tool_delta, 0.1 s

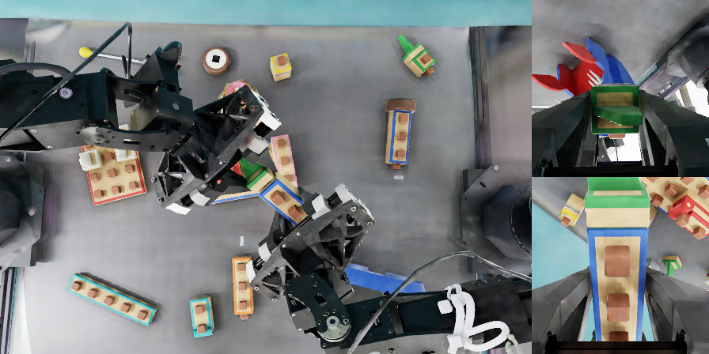R 37 504 24, -13 79 60, -71 35 -61, 31. L -12 473 63, 55 82 -16, 71 -36 60, 30. Camera 721, 0 99 12, 100 0 0

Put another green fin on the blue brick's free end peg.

R500499501501500501469 L502502498499500499470
